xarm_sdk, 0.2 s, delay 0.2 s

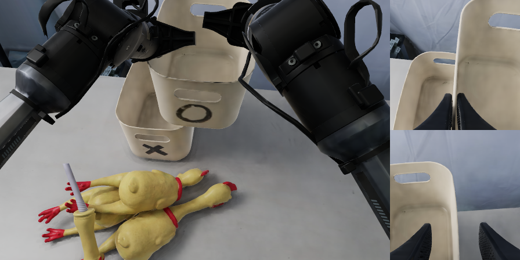R 485 -66 386, 86 1 -51, -3 -100 -7, 47. L 513 113 321, 77 -2 -63, 5 -100 8, 3. Camera 71 -16 651, 61 8 -79, 12 -99 0
right.set_servo_cartesian([484.9, -65.8, 386.1, -172.4, -58.7, -8.4])
right.set_gripper_position(404)
left.set_servo_cartesian([513.4, 112.8, 321.2, 172.5, -50.3, 8.5])
left.set_gripper_position(29)

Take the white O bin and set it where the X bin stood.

right.set_servo_cartesian([485.0, -65.8, 386.0, -172.4, -58.7, -8.4])
right.set_gripper_position(410)
left.set_servo_cartesian([513.7, 114.4, 324.4, 173.2, -51.4, 8.2])
left.set_gripper_position(0)
